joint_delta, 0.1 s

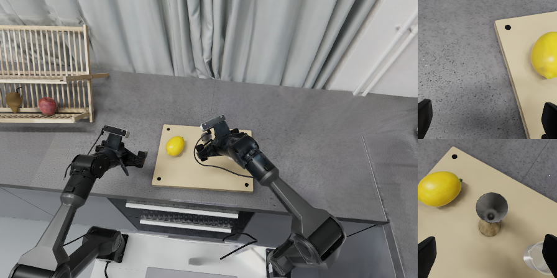R joints 43 84 -81 -6 52 11, 308 -31 173, 53 35 -77, 56 -83 0, 99. L joints -5 56 -50 -8 47 11, 270 248 136, 65 -14 -75, -22 -98 0, 98. Camera -126 -37 883, 53 3 -85, 9 -100 2

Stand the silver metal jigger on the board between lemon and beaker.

done
